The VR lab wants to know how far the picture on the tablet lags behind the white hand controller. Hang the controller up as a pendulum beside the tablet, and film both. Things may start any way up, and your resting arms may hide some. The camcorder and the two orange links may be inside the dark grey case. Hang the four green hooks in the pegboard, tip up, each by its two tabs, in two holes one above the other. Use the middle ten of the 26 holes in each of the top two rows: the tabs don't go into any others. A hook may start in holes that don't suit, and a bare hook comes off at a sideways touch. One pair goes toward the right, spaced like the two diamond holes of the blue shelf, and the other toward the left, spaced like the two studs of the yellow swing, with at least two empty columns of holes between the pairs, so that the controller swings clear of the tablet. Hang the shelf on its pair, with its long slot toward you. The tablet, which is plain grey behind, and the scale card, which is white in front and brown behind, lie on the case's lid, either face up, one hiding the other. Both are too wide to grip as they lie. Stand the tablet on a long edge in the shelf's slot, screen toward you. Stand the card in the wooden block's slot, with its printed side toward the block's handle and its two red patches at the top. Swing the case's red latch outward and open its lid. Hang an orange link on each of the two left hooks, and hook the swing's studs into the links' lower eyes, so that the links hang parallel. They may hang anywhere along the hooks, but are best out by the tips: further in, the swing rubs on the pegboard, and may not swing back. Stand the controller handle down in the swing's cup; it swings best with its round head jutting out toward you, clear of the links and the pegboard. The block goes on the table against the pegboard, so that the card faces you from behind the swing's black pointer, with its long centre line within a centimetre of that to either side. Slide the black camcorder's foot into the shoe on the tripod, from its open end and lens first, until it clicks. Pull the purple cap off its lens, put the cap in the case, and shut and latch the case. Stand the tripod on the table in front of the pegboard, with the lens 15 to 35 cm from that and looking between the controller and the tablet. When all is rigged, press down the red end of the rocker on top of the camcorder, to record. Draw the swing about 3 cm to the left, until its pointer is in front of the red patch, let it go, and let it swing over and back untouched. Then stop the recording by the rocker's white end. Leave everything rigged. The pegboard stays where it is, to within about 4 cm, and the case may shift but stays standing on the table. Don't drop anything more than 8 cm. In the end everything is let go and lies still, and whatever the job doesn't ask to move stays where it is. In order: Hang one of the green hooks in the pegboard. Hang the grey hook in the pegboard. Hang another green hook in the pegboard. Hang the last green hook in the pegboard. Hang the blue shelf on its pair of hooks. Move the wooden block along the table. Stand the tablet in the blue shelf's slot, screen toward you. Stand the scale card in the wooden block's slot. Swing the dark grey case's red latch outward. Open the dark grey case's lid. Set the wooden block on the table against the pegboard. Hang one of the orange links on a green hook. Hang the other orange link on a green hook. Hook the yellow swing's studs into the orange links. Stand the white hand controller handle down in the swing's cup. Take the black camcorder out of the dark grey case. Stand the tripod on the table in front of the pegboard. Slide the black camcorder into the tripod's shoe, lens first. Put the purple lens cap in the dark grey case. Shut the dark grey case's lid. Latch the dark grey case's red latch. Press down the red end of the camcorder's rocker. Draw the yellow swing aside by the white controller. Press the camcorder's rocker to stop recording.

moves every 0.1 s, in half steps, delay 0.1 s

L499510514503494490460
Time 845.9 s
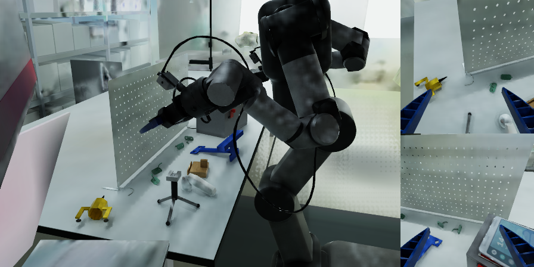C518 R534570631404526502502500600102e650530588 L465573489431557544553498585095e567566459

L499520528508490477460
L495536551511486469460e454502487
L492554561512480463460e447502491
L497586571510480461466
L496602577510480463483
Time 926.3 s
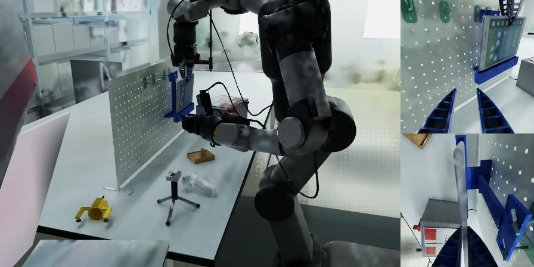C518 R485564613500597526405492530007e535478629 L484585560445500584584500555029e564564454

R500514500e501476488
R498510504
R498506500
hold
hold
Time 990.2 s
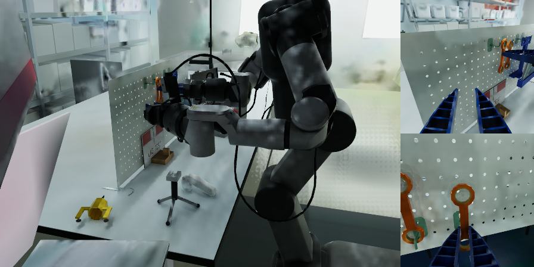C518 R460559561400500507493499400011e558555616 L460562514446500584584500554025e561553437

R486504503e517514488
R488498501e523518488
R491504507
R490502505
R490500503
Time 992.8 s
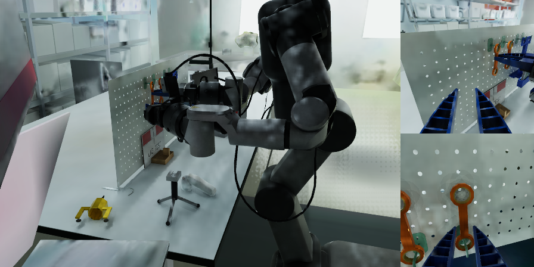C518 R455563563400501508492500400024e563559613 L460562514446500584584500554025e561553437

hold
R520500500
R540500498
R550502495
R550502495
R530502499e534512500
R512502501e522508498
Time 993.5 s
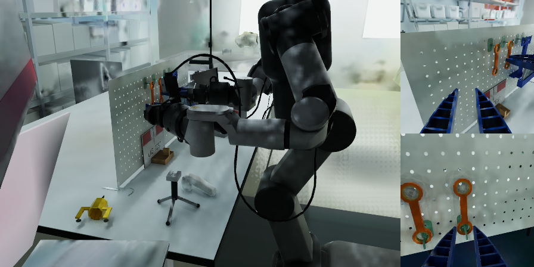C518 R465563562400501507493500400024e568561614 L460562514446500584584500554025e561553437

hold
hold
hold
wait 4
R524494514510486497500 L486526481495490488540
R547488527519472492500 L474552463488480477540
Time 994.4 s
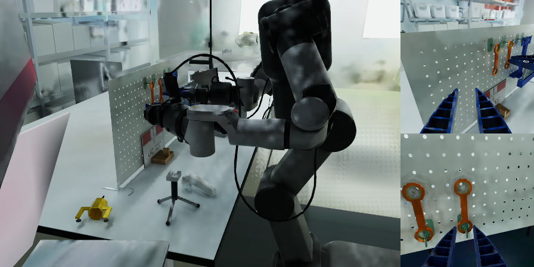C518 R467562563400501504496502400024e572557620 L458564512443503582582498557039e559549435

R565484545538464494500 L469576449481472470532
R569478549552458499500 L464588443478468466513
R562482554563458505500 L464592441478466466500
R554478555570458511500e551354603 L466590441479466468500
R541486550572464515500e544370572 L468590443479466468500
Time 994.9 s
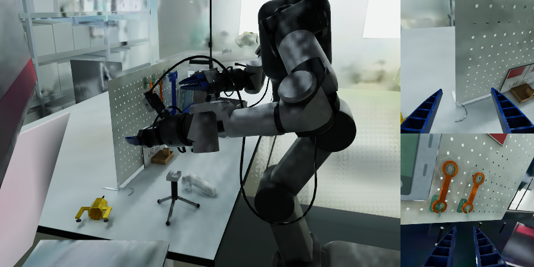C518 R483557574405508469531548418024e581532648 L447586496426535557557488581071e548534425

R529486545573470521500 L466590443481464468500
R522490540573470521500 L461590438479460470500
R518490540573470523500 L457588438479458472500
R513490543573470525500 L460578448483462476500
R511492545573468525500 L463570456486464479500
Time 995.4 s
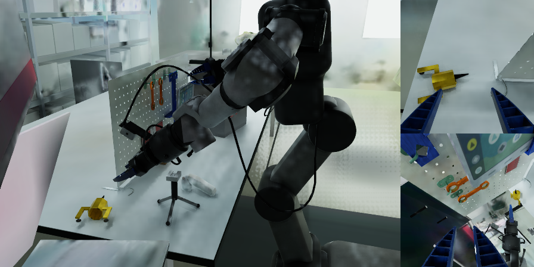C518 R491554584416517448529594484024e589503658 L437612477426565516516494599071e524524428

R507490548569468523500 L468556463488470485500
R503490550567470523500 L473544471491476489500
R499490546565470525500 L484524484493488495500
R498492542563470528500 L494506499
R494490541564470532500
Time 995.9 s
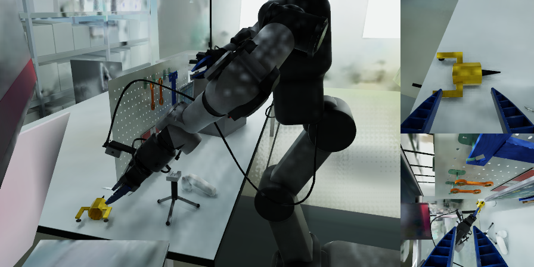C518 R493552593427532439505591541024e592488658 L433619472429571502502499600071e518529433

R494490539566468531500
R492490541564466532500
R490488541564466534500
R490486541562464534500
R490484541560462534500
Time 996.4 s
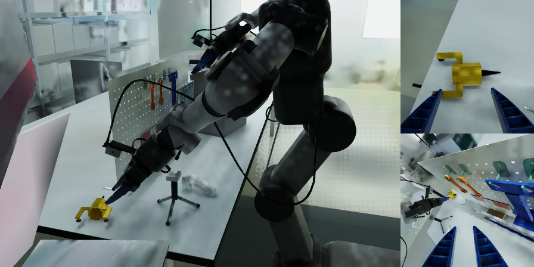C518 R493550601437548439461548579024e593482657 L433619472429571502502499600071e518529433

R486486542554466533500
R486486536547470529500
R487488532539476522500
R489488527530478519500
R492492517517488512500
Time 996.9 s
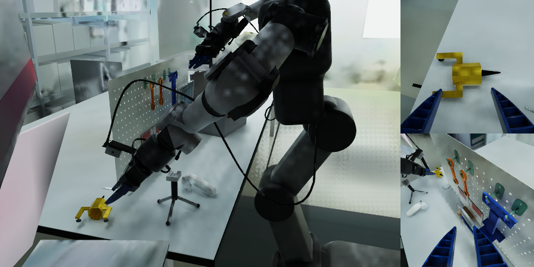C518 R491548610441557443432502574024e593480656 L433619472429570502502499600071e518529433

R495496507
R498498502
hold
R498498502
R498498502
R498498502
R498498502
R498498502
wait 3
L484516502
L470532501
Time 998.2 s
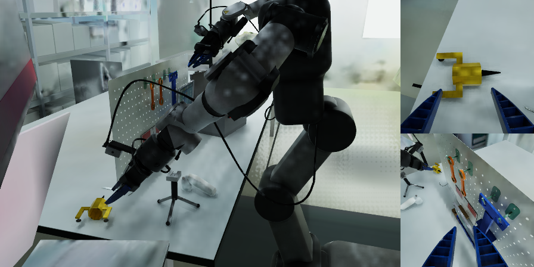C518 R490548610440557444432499573024e593479656 L431621472429570502502500600071e517530435

L470530503
L476524501
L480518502
L484518502
L492510501
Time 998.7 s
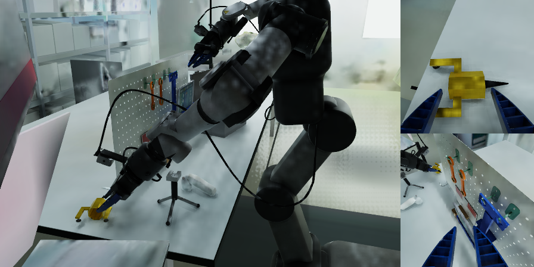C518 R490548610440557444432499573024e593479656 L425627472429570502502500600071e515535439

hold
L500500500502500498460
L500500500502500498460
L498498498500500500460
L498498500500500500460
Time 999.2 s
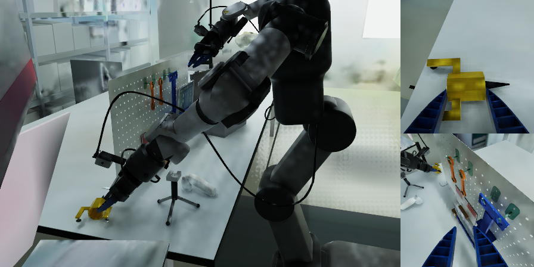C518 R490548610440557444432499573024e593479656 L425628472430571502502499600053e514535440

L498498500500500500460
L498498498500498500460
hold
hold
hold
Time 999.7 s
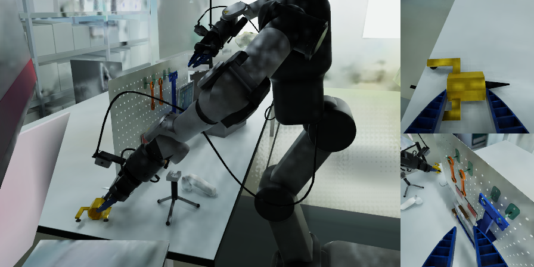C518 R490548610440557444432499573024e593479656 L425627472430571501502499600053e514534439

hold
L502474502500502502490
L502450504
L518440518492518505490
L532442535487534507490
L554440551483548512490
L566434557480556516490
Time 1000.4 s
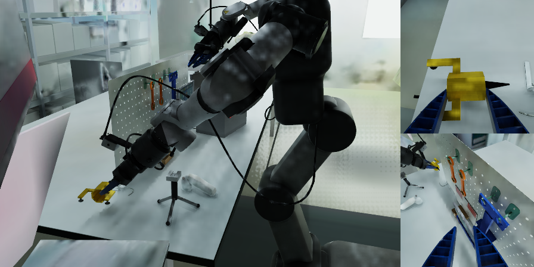C518 R490548610440557444432499573024e593479656 L431612479427567512524509597053e517525433

L578434568478560518490
L582436572476560523490
L585448580477560527490
L587456581477560531490
L584470592478560537490
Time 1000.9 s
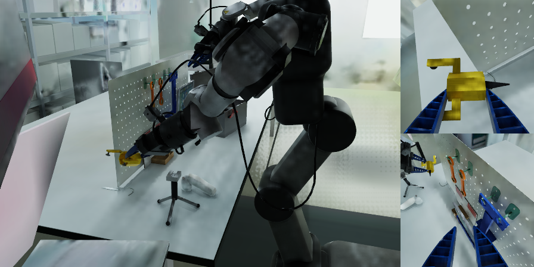C518 R490548610440557444432499573024e593479656 L453595502427552543567544560053e523520426

L579480598480560540490
L566492610484558544490
L552498615487554548490
L535502619490548553490
L523502624490546557490
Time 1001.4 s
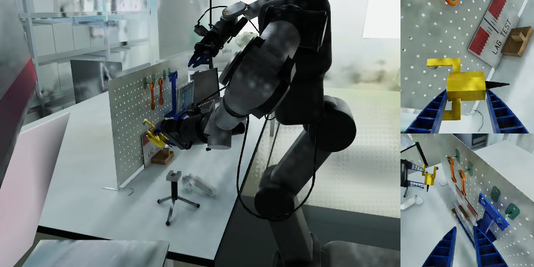C518 R490548610440557444432499573024e593479656 L466593529436531570560577521053e525530431

L507500626490540559490
L497494627490536559490
L494490613491530553490
L490488600493524547490
L488490580494518539490
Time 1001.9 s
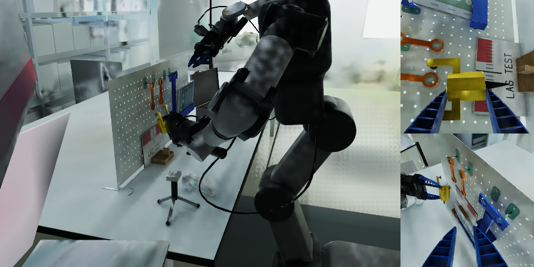C518 R490548610440557444432499573024e593479656 L466592559451509587517599499053e520547446

L491490567497514530490
L494494535498506516490e493514529
L499496512e503508508
hold
hold
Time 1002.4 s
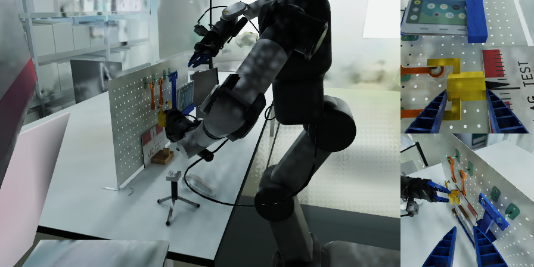C518 R490548610440557444432499573024e593479656 L465590567455504589503600497053e516550455

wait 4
L492500501
L486498503
L483498506
L485498508502498500490
L486498505
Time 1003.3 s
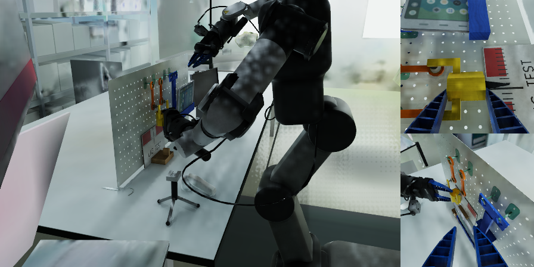C518 R490548610440557444432499573024e593479656 L462590568454504589504600497053e514550456

L486498503
L484498504
L488498505
L490498505
L488500505
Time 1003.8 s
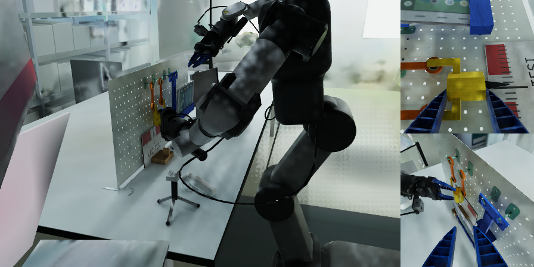C518 R490548610440557444432499573024e593479656 L459590569454504589504600498053e513550458

L492500503
hold
hold
hold
L500502500
L500506500500502502490
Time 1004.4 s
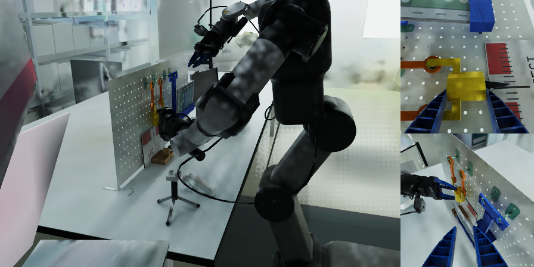C518 R490548610440557444432499573024e593479656 L458590569454504589504600498053e512550459

L500510500
L498510500500502504490
L498506502
hold
L500500502500500500514
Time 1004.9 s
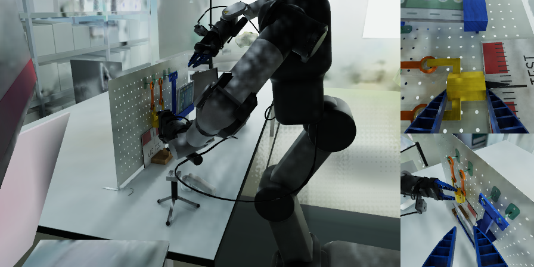C518 R490548610440557444432499573024e593479656 L458592569455502589502600498053e512550461

L502500500500500500514
L502500500500500500512
hold
hold
hold
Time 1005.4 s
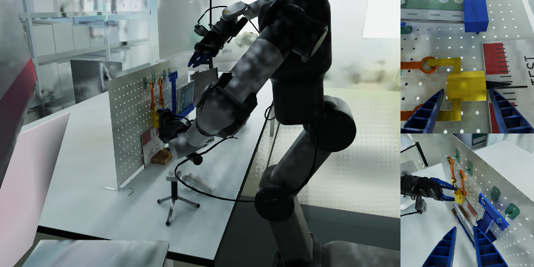C518 R490548610440557444432500573024e593479656 L458592569455502589502600498066e513549458

hold
L510500479
L520500460
L523502449
L525502451
L515502470
L507504491
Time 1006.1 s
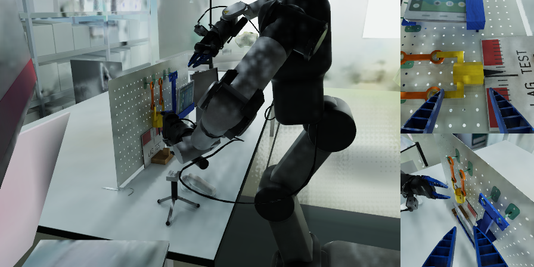C518 R490548610440557444432500573024e593479656 L462592559455502589502600498066e516547451

hold
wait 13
L516500476504492479492
L531502454510486461492
L545508433517478448495
L552510424520474440500
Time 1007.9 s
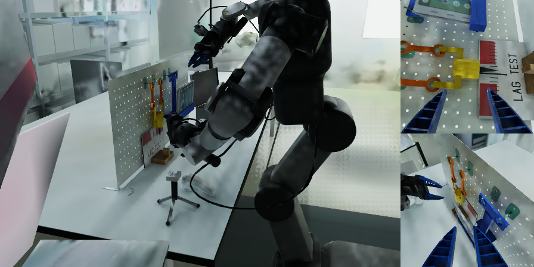C518 R490548610440557444432500573024e593479656 L468592552448508585525597507058e522546444

L559522415525470435500
L559526411527466435500e583488445
L563538411530462437500e586490455
L563542411532460438500
L565552411534460440500
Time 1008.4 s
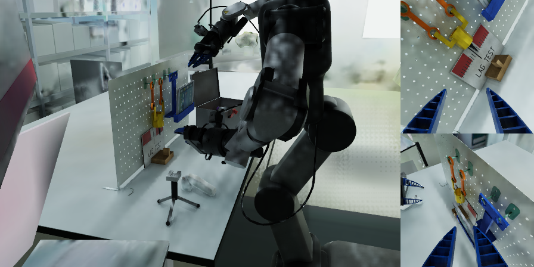C518 R490548610440557444432500573024e593479656 L484599530432522570565561545058e541543431

L565558411536458444500
L565566413537456450500
L563572415537456452500
L557568426532462460500e562506501
L548562437527466469500e557508506
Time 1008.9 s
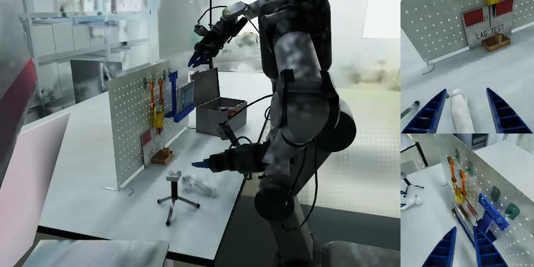C518 R490548610440557444432500573024e593479656 L500615509421535551557508582058e555543428

L537552446522470476500
L530542457518476482500
L516524478509488491500
L505508493
hold
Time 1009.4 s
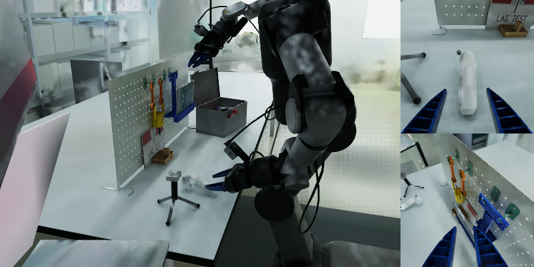C518 R490548610440557444432500573024e593479656 L506623500419539543542490590058e562545430

hold
L481508508502502502500
L462516520504506504500
L458514522503504506500
L466512518
L475512515
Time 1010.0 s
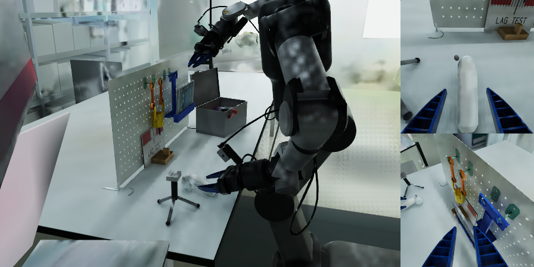C518 R490548610440557444432500573024e593479656 L499627505419537545544489589058e559548433

L477510510
L486504505
L494500501
L498502498500502500460
L498502498500502500460
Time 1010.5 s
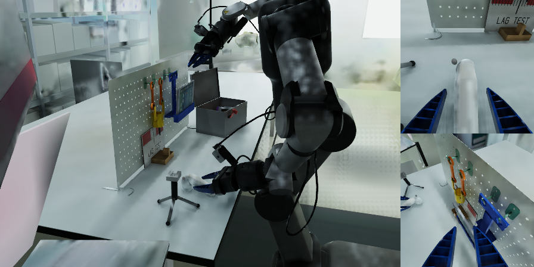C518 R490548610440557444432500573024e593479656 L497627506419536545545489589044e558550434

L498500498500500500460
L498500500500500500468
L498500498500500500468
L498502498500500500468
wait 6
R509498469494492499529 L500476500
